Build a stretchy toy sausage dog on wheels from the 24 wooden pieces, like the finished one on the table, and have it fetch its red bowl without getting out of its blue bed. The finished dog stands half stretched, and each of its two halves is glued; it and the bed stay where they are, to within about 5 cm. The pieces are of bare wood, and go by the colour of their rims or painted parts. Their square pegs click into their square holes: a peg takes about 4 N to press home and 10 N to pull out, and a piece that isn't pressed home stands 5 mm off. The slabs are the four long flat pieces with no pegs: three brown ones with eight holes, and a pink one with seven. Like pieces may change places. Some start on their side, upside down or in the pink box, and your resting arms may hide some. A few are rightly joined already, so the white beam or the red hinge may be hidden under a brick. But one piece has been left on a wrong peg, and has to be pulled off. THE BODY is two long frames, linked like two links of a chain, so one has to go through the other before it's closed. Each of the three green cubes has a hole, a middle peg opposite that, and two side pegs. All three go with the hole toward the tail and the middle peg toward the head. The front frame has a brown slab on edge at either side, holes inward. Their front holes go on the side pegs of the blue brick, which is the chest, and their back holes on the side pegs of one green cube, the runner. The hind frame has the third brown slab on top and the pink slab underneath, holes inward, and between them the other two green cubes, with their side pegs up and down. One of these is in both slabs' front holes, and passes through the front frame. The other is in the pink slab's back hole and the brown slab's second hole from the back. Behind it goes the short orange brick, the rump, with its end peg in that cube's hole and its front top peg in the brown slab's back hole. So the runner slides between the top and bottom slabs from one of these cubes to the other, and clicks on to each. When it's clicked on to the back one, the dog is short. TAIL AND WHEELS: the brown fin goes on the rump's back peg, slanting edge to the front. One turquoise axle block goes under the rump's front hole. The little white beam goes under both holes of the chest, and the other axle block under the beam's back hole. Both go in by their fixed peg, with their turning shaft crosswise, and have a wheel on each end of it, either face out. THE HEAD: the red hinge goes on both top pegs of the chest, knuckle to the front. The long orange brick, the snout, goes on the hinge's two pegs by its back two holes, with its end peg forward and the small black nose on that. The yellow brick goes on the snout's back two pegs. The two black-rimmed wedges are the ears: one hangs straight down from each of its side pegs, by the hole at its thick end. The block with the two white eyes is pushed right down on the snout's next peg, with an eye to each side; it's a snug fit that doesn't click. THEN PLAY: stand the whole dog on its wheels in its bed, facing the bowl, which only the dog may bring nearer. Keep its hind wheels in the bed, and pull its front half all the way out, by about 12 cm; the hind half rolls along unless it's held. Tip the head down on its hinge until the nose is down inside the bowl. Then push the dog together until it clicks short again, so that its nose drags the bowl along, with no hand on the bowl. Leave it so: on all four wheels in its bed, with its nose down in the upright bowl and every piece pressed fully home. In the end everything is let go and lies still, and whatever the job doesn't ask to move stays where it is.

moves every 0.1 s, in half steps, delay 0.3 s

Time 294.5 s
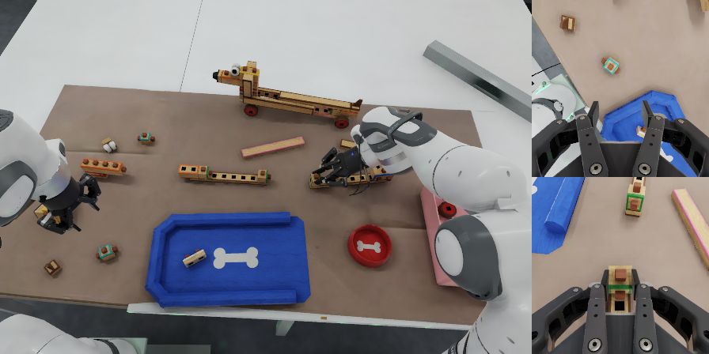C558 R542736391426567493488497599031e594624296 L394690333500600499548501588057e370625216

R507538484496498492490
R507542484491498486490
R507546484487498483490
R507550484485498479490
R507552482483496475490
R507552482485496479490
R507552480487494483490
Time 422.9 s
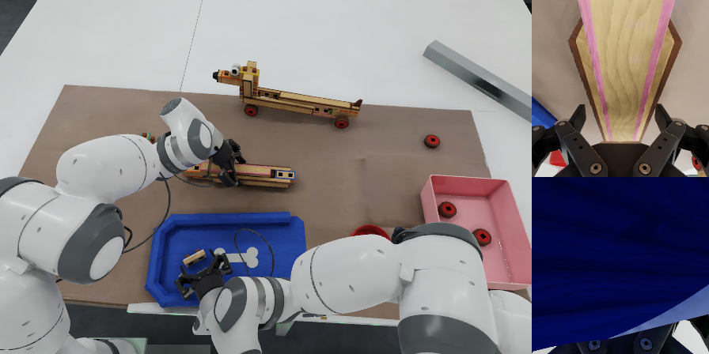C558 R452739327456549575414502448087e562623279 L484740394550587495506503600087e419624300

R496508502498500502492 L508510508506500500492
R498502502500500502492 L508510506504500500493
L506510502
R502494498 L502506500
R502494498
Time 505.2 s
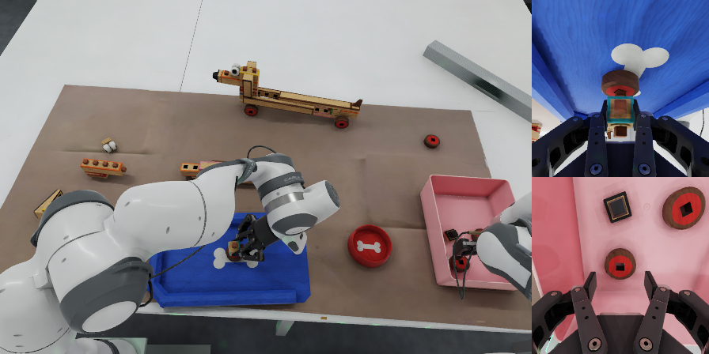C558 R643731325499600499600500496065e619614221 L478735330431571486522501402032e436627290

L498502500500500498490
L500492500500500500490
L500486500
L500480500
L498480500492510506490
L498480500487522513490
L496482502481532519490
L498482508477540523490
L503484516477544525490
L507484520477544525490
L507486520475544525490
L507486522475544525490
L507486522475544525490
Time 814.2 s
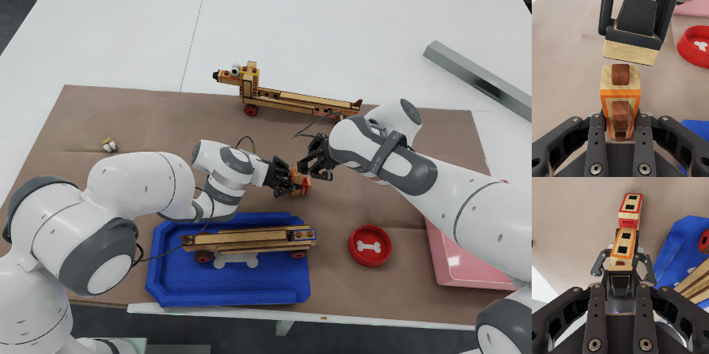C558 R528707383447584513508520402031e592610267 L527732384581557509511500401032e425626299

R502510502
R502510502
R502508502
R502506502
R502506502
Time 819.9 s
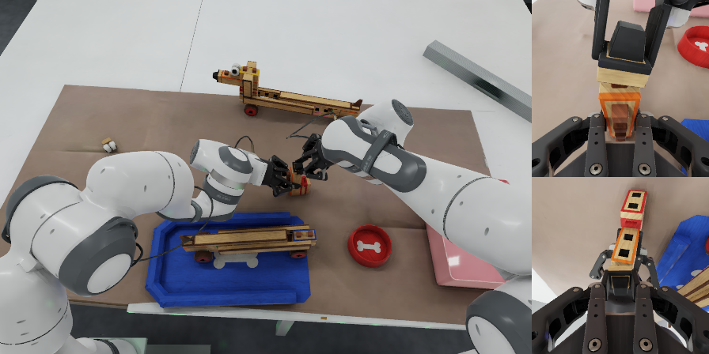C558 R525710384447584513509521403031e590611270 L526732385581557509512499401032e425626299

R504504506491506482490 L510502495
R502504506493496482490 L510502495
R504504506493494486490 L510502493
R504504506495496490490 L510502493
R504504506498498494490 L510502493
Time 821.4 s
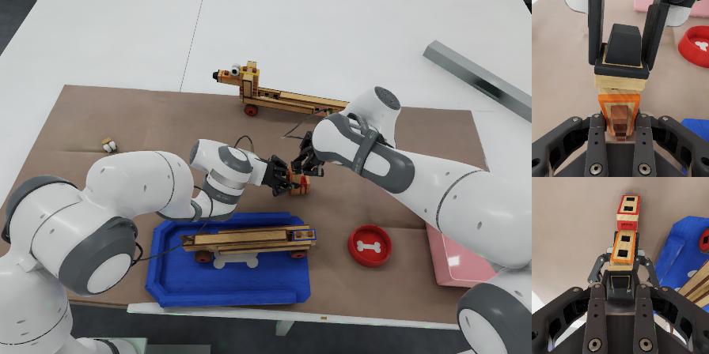C558 R524710385457590507510513401031e588612273 L526731385581557509512499401032e425626299

R512508503487502477490 L510502493
R512508501487502477490 L510502493
R512508501487502477490 L510502493
R512508501489500479490 L510502493
R512508501489500481490 L510502493
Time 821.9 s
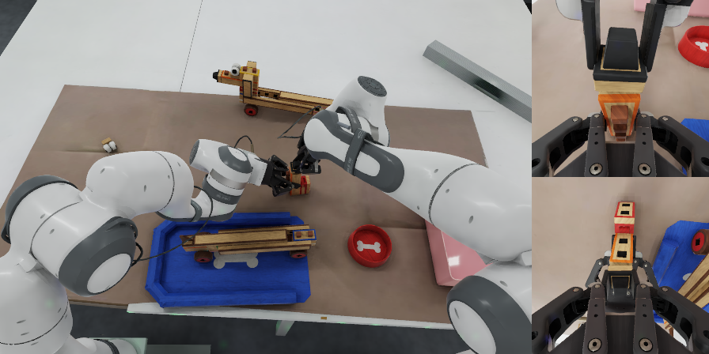C558 R524710385465594502511507401031e587613276 L526731385581557509512499401032e425626299

R514506501493502484490 L510502493
R514506501495502488490 L510502493
R514504501497502490490 L510502493
R514504501498502492490 L510502493
R514504501498502492490 L510502493
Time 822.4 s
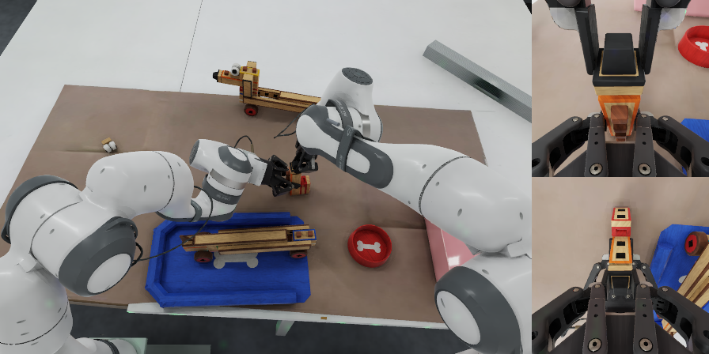C558 R524710385474596496511499401031e584615279 L526731385581557509512499401032e425626299

R514504501498502492490 L510502493
R514504501498502492490 L510502493
R514504501500500492490 L510502493
R512508499498500492490 L510502493
R512514497498500492490 L510502493
R512520495496500492490 L510502493
R512526491496500492490 L510502493
R509530489496500492490 L510502493
R509536487494500492490 L510502493
R509542485494500492490 L510502493
R509546483492500492490 L510502493
R509550481492498492490 L510502493
R507550482493498490490 L510502493
R507550482497498490490 L510502493
R509550481496498492490 L510502493
R509550481496500496490 L510502493
R509550481492500498490 L510502493
R509550483486500501490 L510502493
R509550481490500497490 L510502493
R509550481492498494490 L510502493
R509550481492498492490 L510502493
R509550481492498492490 L510502493
R509550481492498492490 L510502493
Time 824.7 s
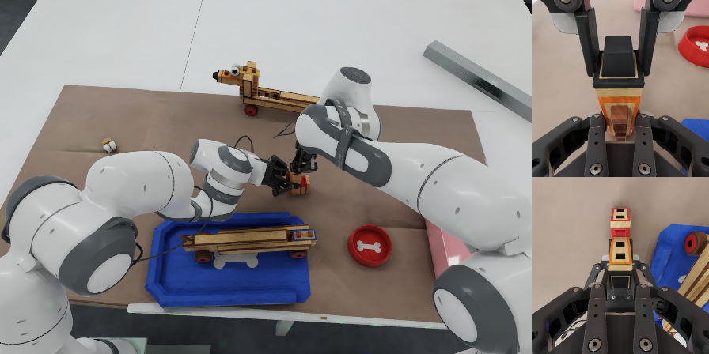C558 R524711385474597495511498401031e584616280 L526731385581557509512499401032e425626299

R509550481492498492490 L510502493
R509550481492498492490 L510502493
R509550481492498492490 L510502493
R509550481492498492490 L510502493
R509550481492498492490 L510502493
R509546483491498490490 L510502493
R511542485493498488490 L510502493
R513542485493498484490 L510502493
R515542485493498482490 L510502493
R515542485495500482490 L510502493
R517540485497500482490 L510502493
R519536487499500486490 L510502495
R519536487499500488490 L510502495
R519536487496500492490 L510502495
R519536487494500494490 L510502495
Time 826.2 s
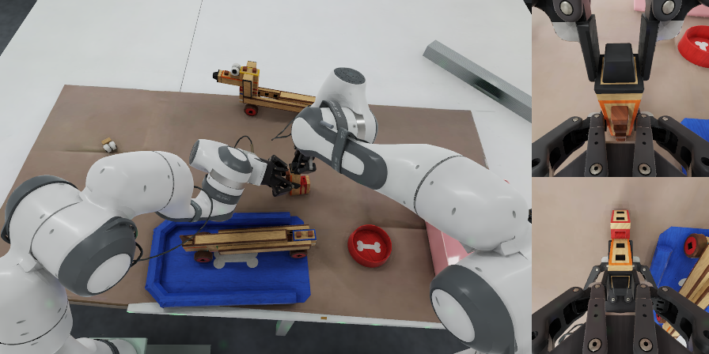C558 R524712385478597496512498401031e583616280 L526731385581557509512499401032e425626299

R519536487494500494490 L510502495
R519536487494500494490 L510502495
R519536487494500494490 L510502495
R519536487494500494490 L510502495
R519536487494500494490 L510502495
R519536487494500494490 L510502495
R519536487494500494490 L510502495
R519536487494500494490 L510502495
R510518493496500496490 L506502498
R498500500500500500490 L500502500
R500500500500500500521 L500502500500500500520
R500500500500500500521 L500502500500500500520
R500500500500500500521 L500502500500500500520
R500500502500500500515 L500502500500500500515
R508494506
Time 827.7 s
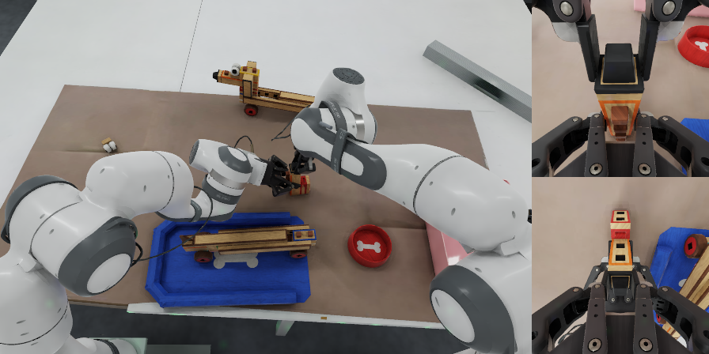C558 R524712385478598496512498401033e583616280 L526731385581557509512499401034e425626299

R514488507
R516488507
R514490503
R510492497
R506494494
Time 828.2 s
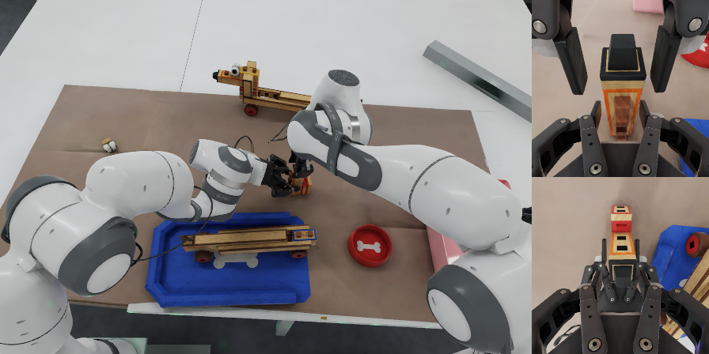C558 R522713385479598496513498401051e582617281 L526731385582557509512499401052e425626299

R504496492
R502496492
R502496492 L488486501
R502496494 L476468499
R502496494 L464452498
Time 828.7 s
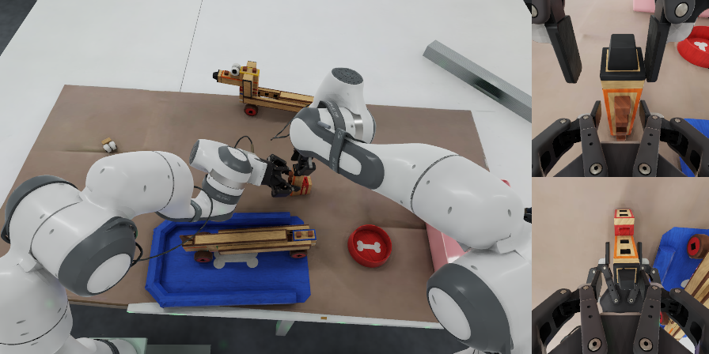C558 R523712386479598496511499401051e583617281 L526731385582557509512499401052e425626299

R502498496 L454438495
L447430487
L445426481
R502502498 L439422489490492501500
R502502498 L432418498482484501500
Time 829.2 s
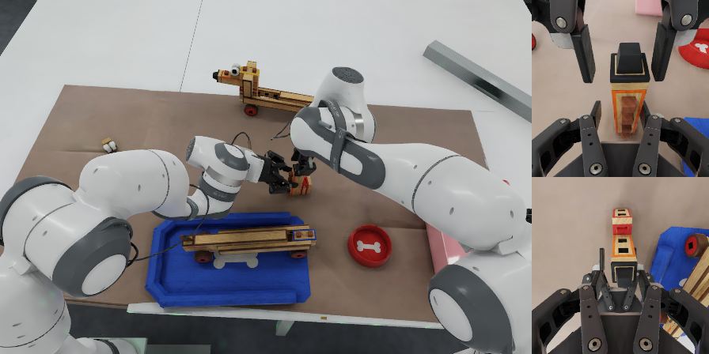C558 R523711385478598496512498401051e583616281 L524727386582557510512501401052e423625298

R502502498 L440430501482484501500
R500502498 L432434506478480501500
L426438510476476499500
L430446510476478499500
L424444510474474500500
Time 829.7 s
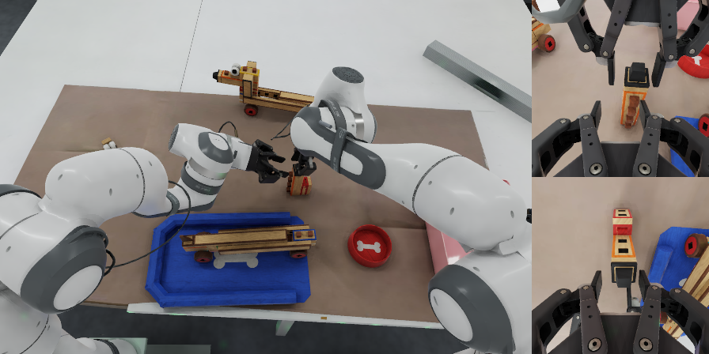C558 R524712385478598496512498401051e583616281 L515715388581557513519496402052e417619291

L418442511472472498500
L428448506476474497500
L426450504476474497500
L426452504474474498500
R500476500 L418450505472470498500
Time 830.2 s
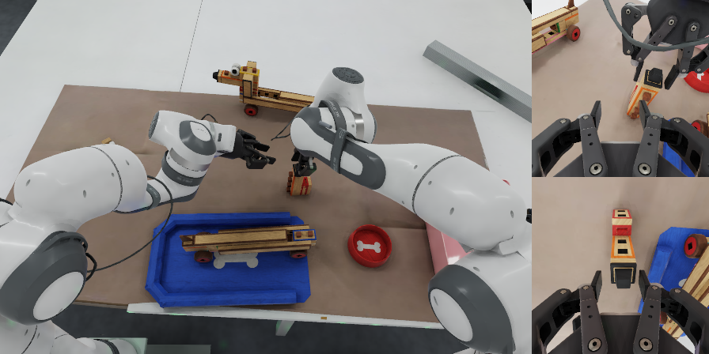C558 R524712385479598495512498401051e583616280 L504707394579558518534482408052e412616286

R500452500 L410446507470468496500
R500450500 L424454500476474495500
R498450500501500488500 L422454499474472496500
R496458504503500476500 L418456499472470496500
R498474508502502474500 L434464496476474495500
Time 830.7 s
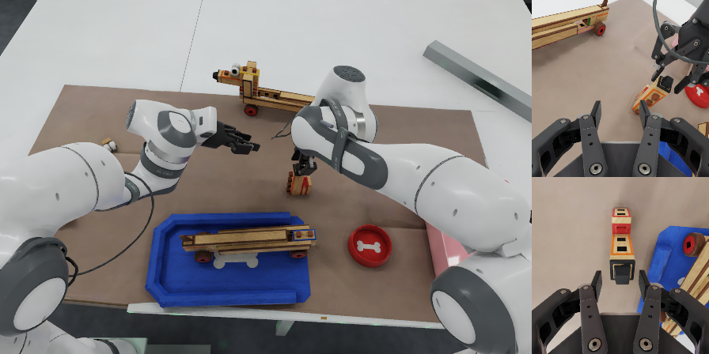C558 R524709384478597496512498401051e583616280 L491699399577560524550469419052e408613282

R493488512506504464500 L432462494478474495500
R495500516507504453500 L432464494478474495500
R493510518507504446500 L418462495474468494500
R485516525509504443500 L408458497471464492500
R486518533507504455500 L425464490478472493500
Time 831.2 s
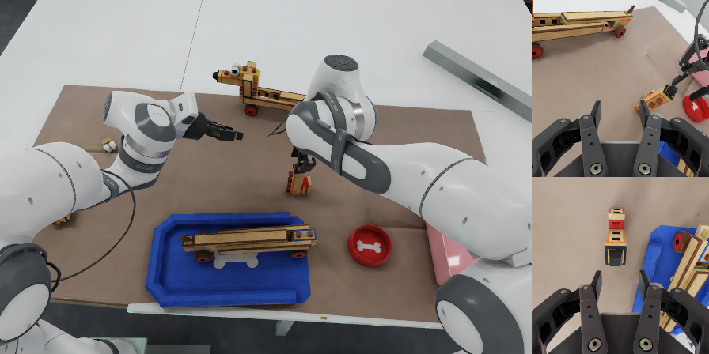C558 R523702382487599496513498401051e583615278 L479693402574561529561457434052e404612277

R488518537509504455500 L429466486478474493500
R494516538509506451500 L433468486478474493500
R494516536511506445508 L421468487473468492500
R486518535513506441508 L409464489471462490500
R480522535515504439508 L407464485471462488500
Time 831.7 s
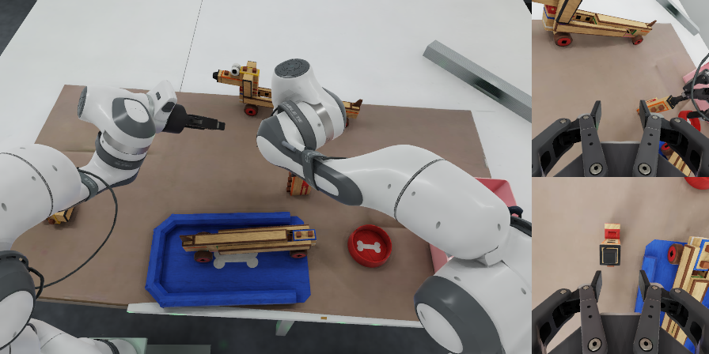C558 R521703380513599499514497401051e576618280 L466688404571562534570446453052e400610273

R478526537517504439500 L411466483473464488500
R478526539518504439500 L411468479471464488500
R480526539518504439500 L409468477471460488500
R482524539518504439500 L405470477469458486500
R482520539521504441500 L406470475471458484500
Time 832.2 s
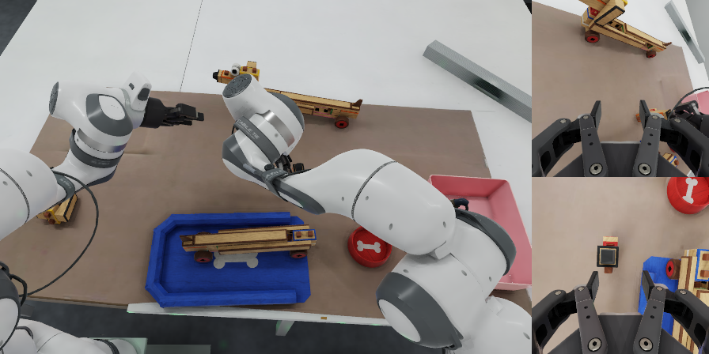C558 R520706379539592501514495401059e566625285 L453684406567563540574437475052e397609268

R484514539519504453500 L430478474479470487500
R494522538520504461500 L440482471481474489500
R504526536520504467500 L448484473481476491500
R510520533518504473500 L454486475484478493500
R506508530517502479500 L456484474486480493500
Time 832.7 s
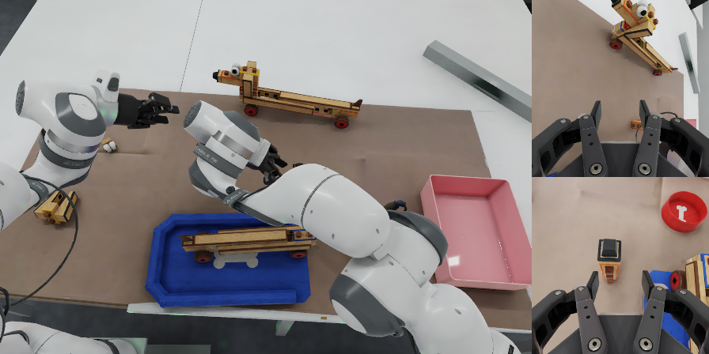C558 R518712379566575503513493401059e551640291 L437680406562564545570429504052e395609263

R500496526517502483500 L460486474488482493500
R497488524517502485500 L464488474490484493500
R495486522517502487500 L469488476490486495500
R495488522515500487500 L471488476490486495500
R495492522515500487500 L473488478490488495500
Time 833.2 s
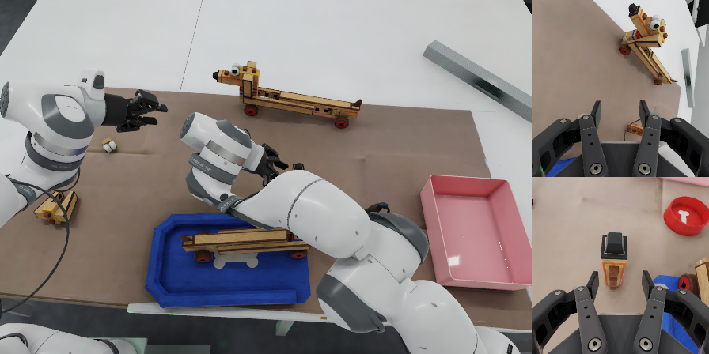C558 R519717381573568504511493401059e547647293 L429679405559565548565427519052e394609260

R493496518513500489500 L473488478492488494500
R493498514510500493500 L475488477492490496500
R494498508506500498500 L481488477494492496500
R498494506 L487488477496494498500
R502494502 L491490477
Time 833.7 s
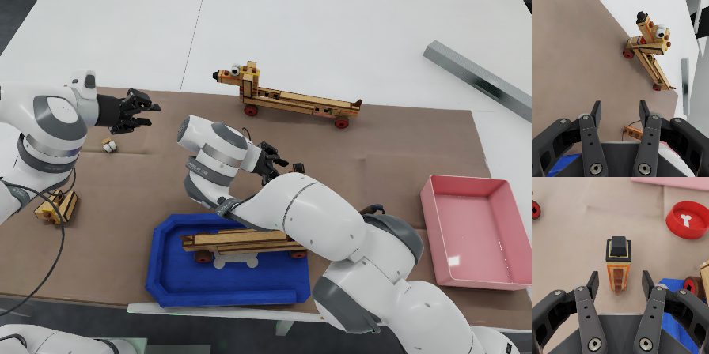C558 R519716383576564507511498401059e545648293 L425679405558565549561426527052e393609258

R502494500 L491490478
R502498498 L491490480
R502500496 L491490480
R504500496 L493490482
R504500496 L495492486
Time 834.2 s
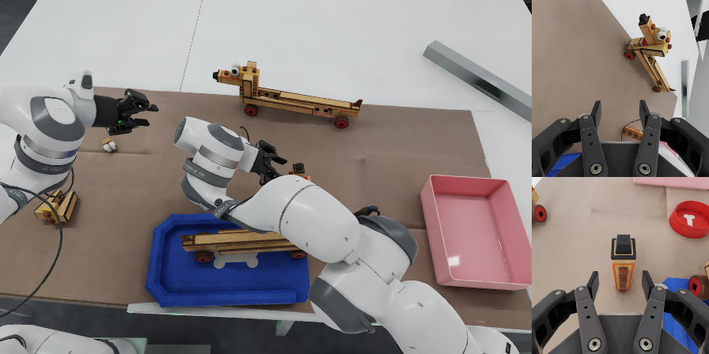C558 R518715384577563509511501401059e544650293 L423679404557565550560425529052e393609257

R504500496 L497496490
R502500496
R502500496
R502500494 L500504504
R502500494 L500502506
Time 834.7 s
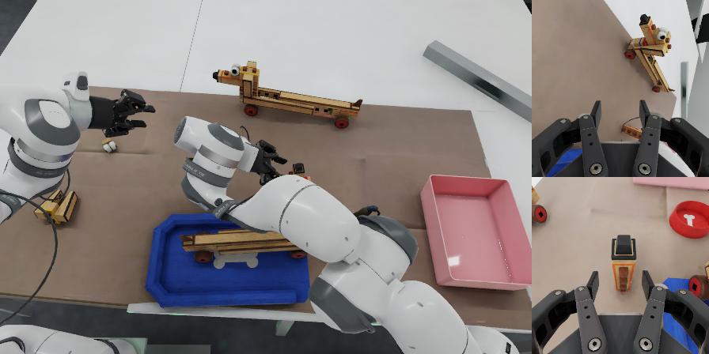C558 R518715384577563509511501401059e544650293 L422677402557565550559425530052e392609254

R500502494 L500502506
R500502496 L500502506
L500502506
L500502506
L500502506
L500502506
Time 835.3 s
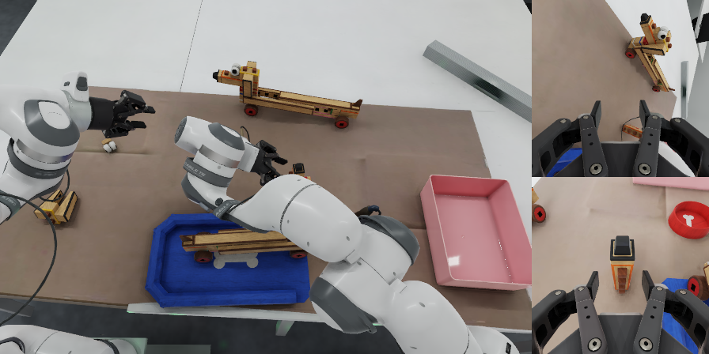C558 R518715384577564509511500401059e545650293 L422677401557566550559425530052e392609254

L500502506
L500502506
L500500506
L500500506
L500498506
L500496506
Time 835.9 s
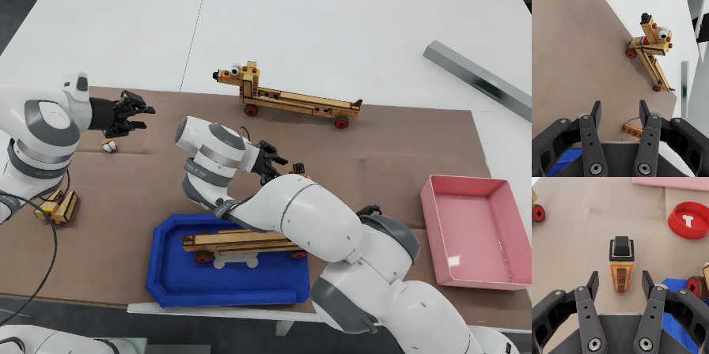C558 R519715384577564508511500401059e545650293 L422678401557566550559426531052e392609254

L480496501494490496500
L462494494489482491500
L437496488483470487500
L423494480479462483500
L424494472479462481500
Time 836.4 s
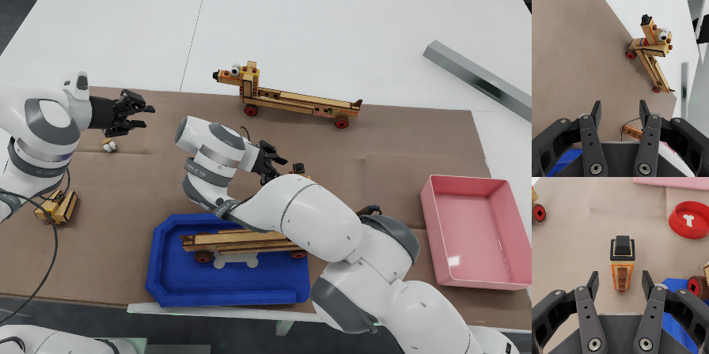C558 R519715384577564509511500401059e545650293 L421677402556566550558426533052e392609254

L434492466481464481500
L435492458483462481500
L433496450481458479500
L435498446483460479500
L439500445483462481500
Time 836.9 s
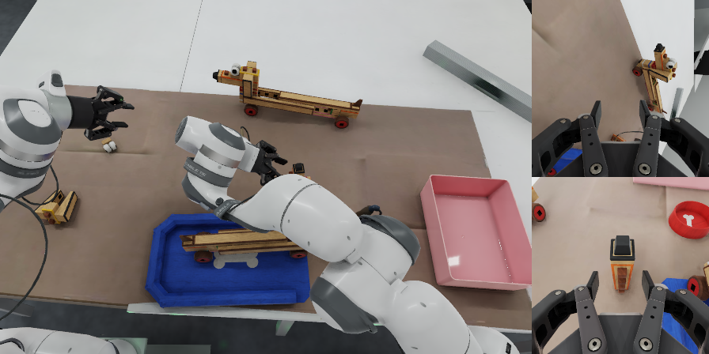C558 R518715384576564509511500401059e545650293 L407678403551567554542426553052e392609253

L439504443485460479500
L439506441483458479500
L441508441485460479500
L445508443485462481500
L445510441487460479500
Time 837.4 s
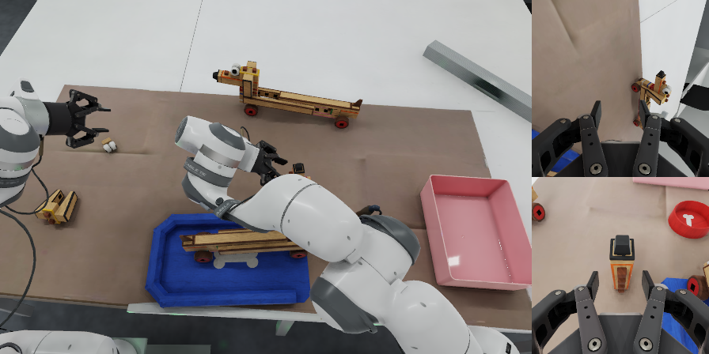C558 R518715384576564508511500401059e545650293 L395678399545568557520430568052e392609249

L444514439485456477500
L446516439487458479500
L450516441489460481500
L450518441489458479500
L448520439489456479500
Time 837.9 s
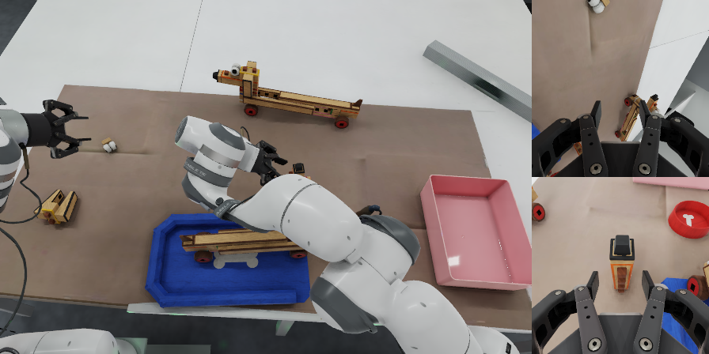C558 R518715384576564508511500401059e545650293 L381680392539570560490438578052e394610244

L450522439489456479500
L454520439491458480500
L454522437491458478500
L454526435491456478500
L456528436493456478500
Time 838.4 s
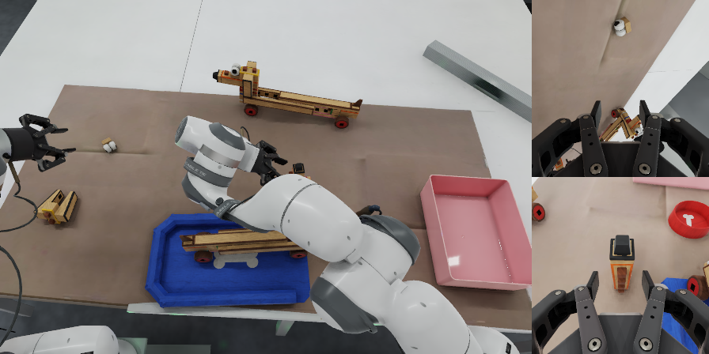C558 R518715384576564508511500401059e545650293 L370684385533570563462449577052e396611240

L460528438493458478500
L462530436493456478500
L462532434495454476500
L464532436495456476500
L470532438497458476500
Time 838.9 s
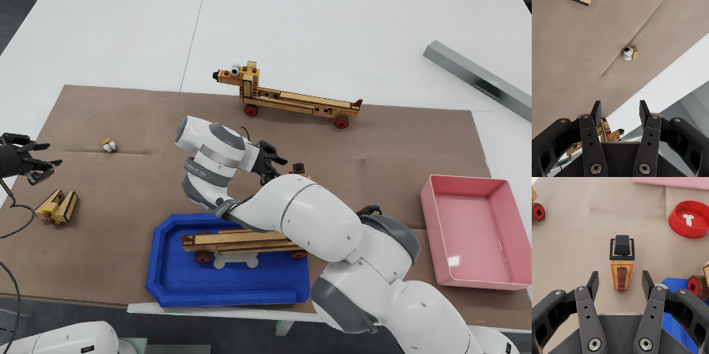C558 R518715384576564508511500401059e545650293 L360689378527572565439460569052e398611237

L470534438499456476500
L468538436498452474500
L472540437500454474500
L476538439501456476500
L476544439500454474500
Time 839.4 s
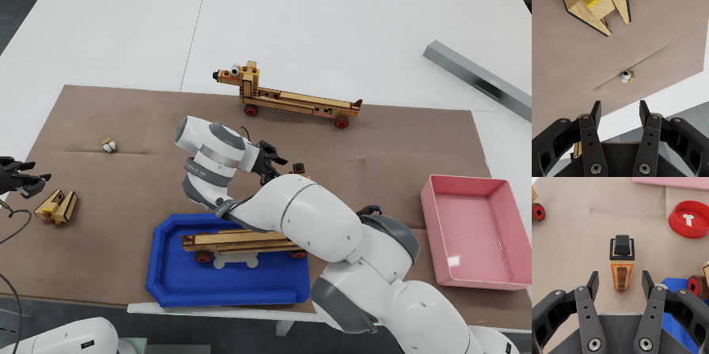C558 R518715384576564508511500401059e545650293 L350698369519573565417476551052e401612235

L476548437500452474500
L485536451503464480500
L491538454503468484500
L494538462505472486500
L494540466505474486500
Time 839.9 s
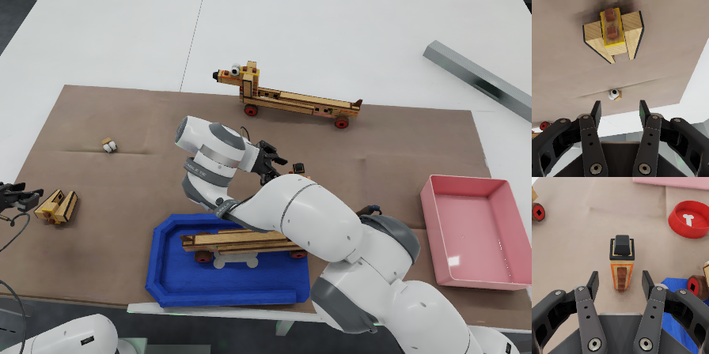C558 R518715384576564508511500401059e545650293 L343707360513574566404491528052e403612235

L498534470503478490500
L501532484504486494500
L506530496504490496500
L508528504504494498500
L506530506
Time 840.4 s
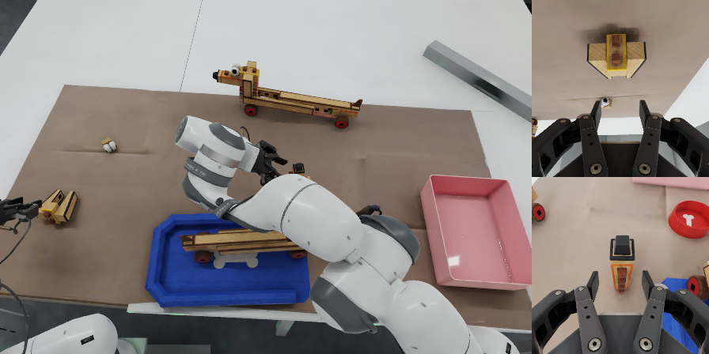C558 R519715384576564508511500401059e545650293 L340714355510573567401499515052e402612235

L504530504
L502528504
L500526506
L500520506
L498514504
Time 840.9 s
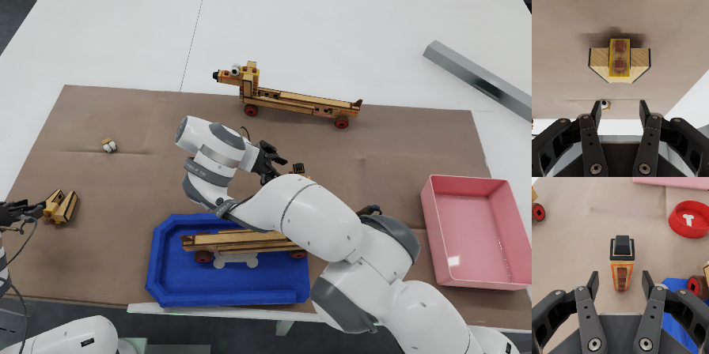C558 R519715384576564508511500401059e545650293 L341717355510573568401502512052e400612236

L498508502
L496504500
L496502500
hold
hold
